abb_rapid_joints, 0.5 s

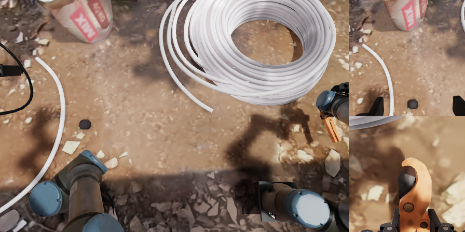R joints -108 -110 -123 -41 89 -30, 393 -719 136, -5 -1 -100, 20 -98 0, 37. L joints -45 -54 -109 -85 72 41, 374 507 582, 49 2 -87, 1 -100 -1, 87. Camera 83 -1 1155, 27 2 -96, 3 -100 -1
T_ROB_R: MoveAbsJ [-108.4,-109.8,-123.4,-41.1,88.6,-30.3], vmax, fine, tool0;
T_ROB_R: g_MoveTo 37.4;
T_ROB_L: MoveAbsJ [-44.8,-53.6,-109.3,-85.3,72.1,40.7], vmax, fine, tool0;
T_ROB_L: g_MoveTo 87.2;

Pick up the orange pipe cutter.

T_ROB_R: MoveAbsJ [-102.1,-99.2,-123.9,-54.6,87.7,-22.3], vmax, fine, tool0;
T_ROB_R: g_MoveTo 0.4;
